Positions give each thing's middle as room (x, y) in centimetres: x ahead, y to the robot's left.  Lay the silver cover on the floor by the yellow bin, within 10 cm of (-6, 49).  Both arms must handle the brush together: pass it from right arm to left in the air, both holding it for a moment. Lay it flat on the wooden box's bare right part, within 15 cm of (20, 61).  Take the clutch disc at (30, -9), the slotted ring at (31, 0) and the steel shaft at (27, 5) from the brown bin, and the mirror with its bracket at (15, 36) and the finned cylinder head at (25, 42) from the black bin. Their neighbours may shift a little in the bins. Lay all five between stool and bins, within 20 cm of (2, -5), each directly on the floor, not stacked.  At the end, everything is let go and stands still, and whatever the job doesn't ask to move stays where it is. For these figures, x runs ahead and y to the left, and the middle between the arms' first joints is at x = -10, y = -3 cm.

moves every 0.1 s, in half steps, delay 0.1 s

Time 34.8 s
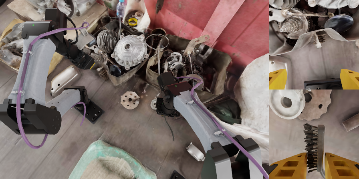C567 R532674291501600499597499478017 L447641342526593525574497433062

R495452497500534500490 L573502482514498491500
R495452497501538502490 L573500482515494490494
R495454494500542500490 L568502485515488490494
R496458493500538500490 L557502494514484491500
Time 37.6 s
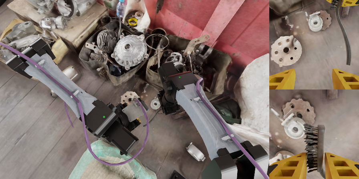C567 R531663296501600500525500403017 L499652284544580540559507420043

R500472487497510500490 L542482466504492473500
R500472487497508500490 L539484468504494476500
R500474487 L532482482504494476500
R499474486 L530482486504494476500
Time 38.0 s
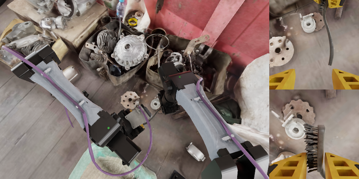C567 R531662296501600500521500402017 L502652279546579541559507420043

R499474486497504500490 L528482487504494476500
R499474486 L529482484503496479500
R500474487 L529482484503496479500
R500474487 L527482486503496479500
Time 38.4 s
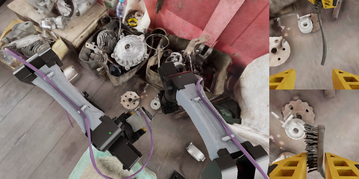C567 R531662296501600500519499402017 L503653276547578541560506420043

R500474487 L525482487503496479500
R500474487 L525484487503496479500
R500474487 L525482493503496479500
R500478487 L523482497502496480500
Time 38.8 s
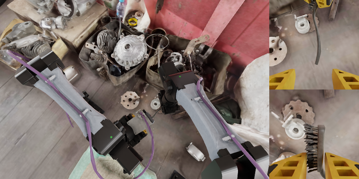C567 R531661295501600499519499402017 L504653274548577541559506420043

R498484488 L522482498502496480500
R498488491 L520482499503496482500
R498492494 L520482499503496482500
R497492497 L520482499503496482500
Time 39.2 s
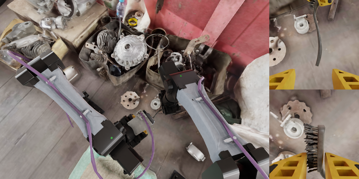C567 R532660294502600498519498402017 L504653274549577541559505420043

R496492498 L520482499503496482500
R496492498 L520482499503496482500
R496492498 L520482499503496482500
R496492498 L517484499503496485500
R496492498 L513488500503496487500
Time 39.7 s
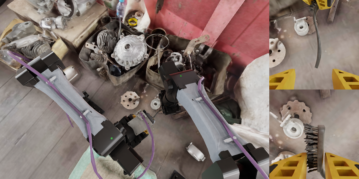C567 R532660294502600498519498402017 L506652274551575542560504420043

R497492500 L508492501501498492500
R499494498 L504494502
L503496503
L501496502
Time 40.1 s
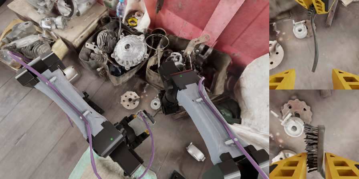C567 R531659294502600499519499402017 L507651274553573543561502421043

L501496502
L500496503
L500496503
L500498503
L500496503
L500498503
L500498503
L500498503
L512510508
L525522515
L521522516
L522532523507500502500
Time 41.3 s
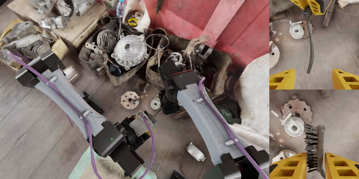C567 R531659294502600499519499402017 L509651273555573541561498421043

L520536525507502505500
L519536523507502505500
L515534524507502505500
L512530521505502503500
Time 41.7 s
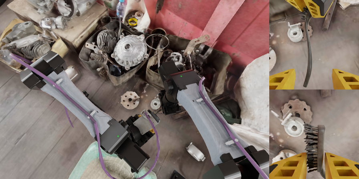C567 R531659294502600499519499402017 L512655275555572542562499421043

L509530521504502505500
L508526519505502506500
L507526518505502506500
L505528519505502506500
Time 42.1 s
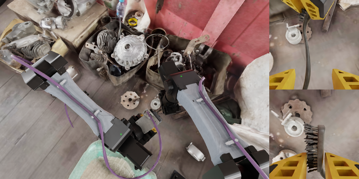C567 R531659294502600499519499402017 L514656276555572542562498421043

L505530522505502506500
L502526522505502506500
L500522516504502507500
L497518513504502507500
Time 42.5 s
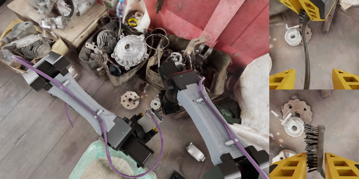C567 R531659294502600499519499402017 L515658277556572542561499421043

L496518514504502507500
L496518514504502507500
L496518514502502506500
L496518514502500506500
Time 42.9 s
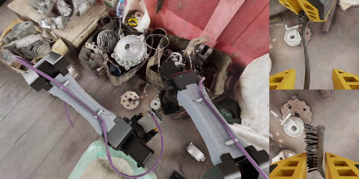C567 R531659294502600499519498402017 L516658277556572542561499421043

L493518514504500507500
L493518514504500507500
L493518514504500507500
L493516514504500507500
L493516514504500507500
L493516514502500506500
L493516514504500507500
L493516514502500506460
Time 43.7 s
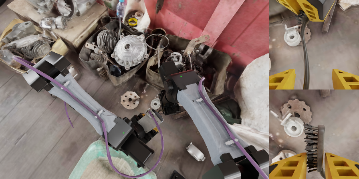C567 R531659294502600499519498402017 L516658277556572542561499421043

L493516514502500506460
L495516512502500506479
R496498511504506502490 L496514511501500504494
R496498511504506502490 L495514512501500504495
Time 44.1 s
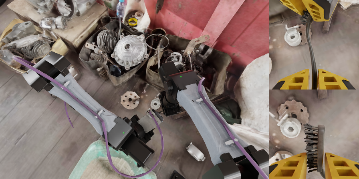C567 R532659293503600497522496402017 L516658277556572542560500420007

R496498511504506502490 L495514512501500504495
R496498511504506502490 L495514512
R496498511504506502490 L495514512
R496498511504506502490 L495514512
R495498509504506502490 L495514512
R494498508503506503490 L495512509
R494498505503506503490 L494512505
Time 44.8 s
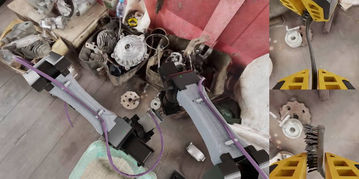C567 R532659294504600498522498402017 L516659278556571543560501420007

R494498502501506504490 L494510505498498507495
R494498502501506504490 L494510505497498505495
R494498502501506504490 L494510505497498505495
R494498502501506504490 L493510504497498505495
R494498502501506504490 L493510504497498505495
R494498502500506503490 L493510504497498505495
R494498502500506503490 L493510504497498505495
R494498502500506503490 L493510504497498505495
R494498502500506503490 L493510504497498505495
R494498502500506503490 L494510502
R496498501500506503528 L494510502
R496498501500506503528 L494510502
R497498503501500502522 L496508501
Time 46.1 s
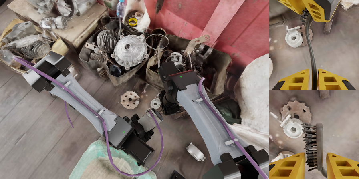C567 R531659294500600498514498401044 L515661279554573543561501421007

R505498503502488496500 L500496497
R510498502502482493500 L503492495
R511500504502480493500 L503490495
R524472507504478492500 L505490496505502496495
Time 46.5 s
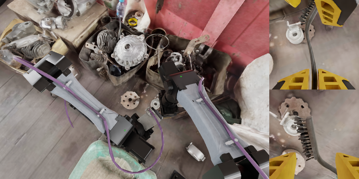C567 R530659294498600498509498400044 L515661279553574542561501421007

R536444509505478491500 L505490496505502496495
R543432506502478490500 L505490496505502496495
R562436506504482486500 L503490497505502496495
R576442505509484482500 L503490497505502496495
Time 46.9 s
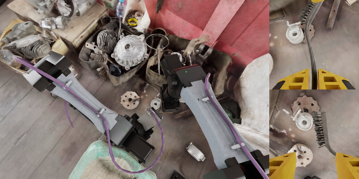C567 R531650299496600505506505400044 L515661279553574542562501421007

R581448511512484480500 L503490497505502496495
R585452521515484477500 L484476515505502496495
R586456533520486474500 L467462535505502496495
R591464539520488471500 L452446552505502496495
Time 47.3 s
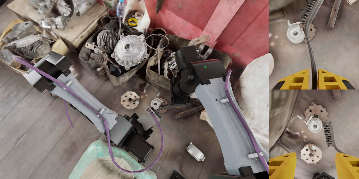C567 R538643302496599512500512401044 L513662280552574542562502421007

R577476530517486470500 L463442543503502495495
R578482545519486469500 L460446546505504496495
R581490561519488466500 L451456551508506501495
R591492576522492467500 L440454562508506504495
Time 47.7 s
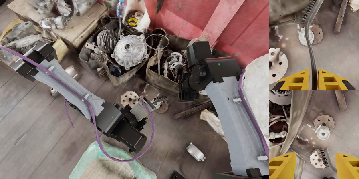C567 R546640306500598518495518402044 L507655287554573541563497422007

R581500568516490466500 L454456548508506504495
R577526569508490465500 L457458551508504504495
R575544573502490465500 L452466558509504505495
R583550582502492465500 L443466570508502506495
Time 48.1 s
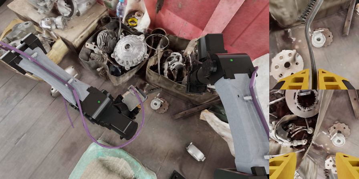C567 R553636314506596528489528405044 L501650295554573542564497423007

R577544569502492467500 L453468554507504505495
R566540555502488467500 L458472553507504505495
R555538542500486469500 L456478560508504509495
R551542541499484470500 L452476573506502508495
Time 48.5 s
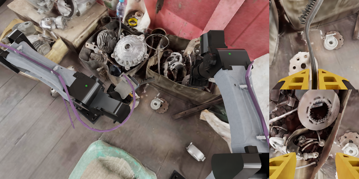C567 R559640323510595530485532406044 L493646306552573544567497426007

R549542535497484471500 L462476555507504505495
R547544529494484471500 L465482552507506505495
R543542524494482471500 L466488556506506508495
R543544521493482472500 L462486573504502507495
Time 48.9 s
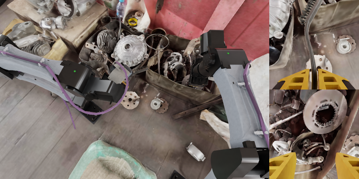C567 R561642325511594532485533407044 L487644317548574547571498430007

R541544518493482472500 L474480550504508505495
R541546515490482472500 L479480543504512505495
R540546511490482472500 L481482546503512503495
R540548511488482473500 L475480564503508500495
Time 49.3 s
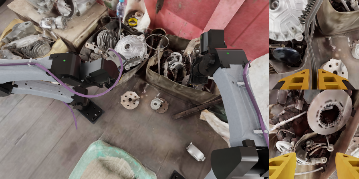C567 R561642327511594533484535408044 L480643329542577549576500435007

R540548508488482473500 L476478566503508497495
R539548507487482472500 L487472563505514493495
R539548507487482472500 L494470562508518491495
R538548505486482473500 L494468565510518490495
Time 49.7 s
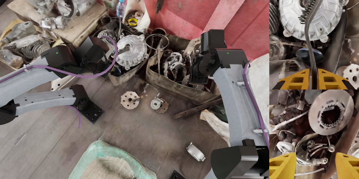C567 R562642327512593534484536408044 L470643341534580550583500444007

R538548505486482473500 L493466568512518490495
R538546505486482473500 L493466570514518491495
R538544505488482473500 L509462555517522489495
R538542505488482473500 L504458559520520489495
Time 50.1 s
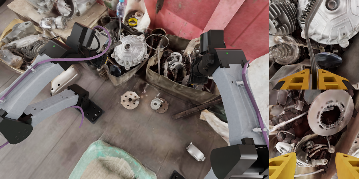C567 R562643327512594533484535408044 L462645350530582548586499448007

R538542505488482473500 L496454568524518488495
R537542504488482473500 L479456582522512489495
R537542504488482473500 L492452569524514491495
R538542502488482473500 L493448570528516493495
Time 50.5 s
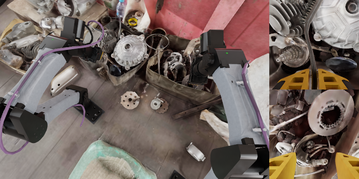C567 R562643328512593534484535408044 L455648358530583547588496452007

R538542502487482472500 L484448575531514493495
R538542502487482472500 L467448586532508492495
R538540502488482473500 L477448576531510493495
R537540504488482473500 L477450576530510496495
